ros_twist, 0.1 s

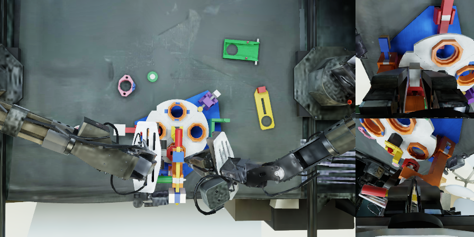R -200 -64 142, 1 77 -64, -88 -29 -38, 0. L -184 1 111, 1 -26 -97, 100 -3 2, 13. Camera -122 0 852, 3 -6 -100, 0 -100 6

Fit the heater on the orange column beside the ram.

right_twist: {linear: {x: 0.000, y: 0.000, z: 0.000}, angular: {x: 0.00, y: 0.00, z: 0.00}}
right_gripper: {position: 0.000}
left_twist: {linear: {x: 0.011, y: -0.028, z: 0.002}, angular: {x: -0.03, y: 0.00, z: -0.02}}
left_gripper: {position: 0.000}
